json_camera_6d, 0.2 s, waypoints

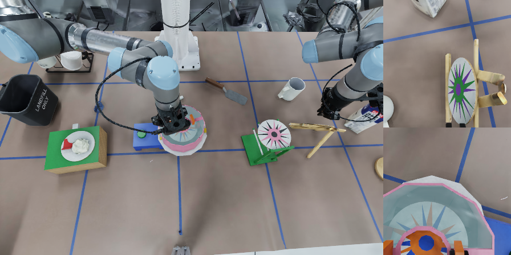R -81 -9 726, -4 42 91, -93 30 -19, 11. L 516 -62 733, 15 34 93, -11 94 -32, 12. Camera 823, 4 -41 -91
{"right": {"position": [-0.081, -0.009, 0.726], "rotation": [0.354, 0.856, -0.377, -0.934, 0.305, -0.185], "gripper": 0.011}, "left": {"position": [0.516, -0.062, 0.733], "rotation": [0.983, 0.054, -0.177, -0.109, 0.940, -0.324], "gripper": 0.012}}

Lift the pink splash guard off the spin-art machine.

{"right": {"position": [-0.081, -0.015, 0.712], "rotation": [0.352, 0.856, -0.378, -0.935, 0.302, -0.187], "gripper": 0.000}, "left": {"position": [0.515, -0.062, 0.733], "rotation": [0.983, 0.053, -0.177, -0.109, 0.940, -0.324], "gripper": 0.013}}
